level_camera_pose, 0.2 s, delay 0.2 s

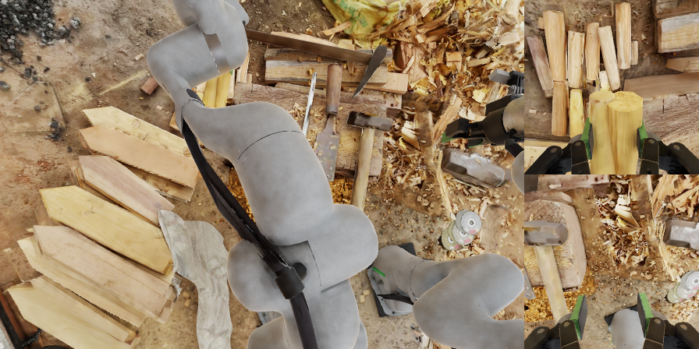R 541 701 155, -1 100 0, 98 1 -18, 61. L -36 821 364, 11 99 0, 98 -11 -15, 48. Camera 1031, 9 99 9, 100 -9 0
R635675289499600500598501482061 L491705341511599500598489485048

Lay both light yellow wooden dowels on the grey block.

L506705332506600504599495485008
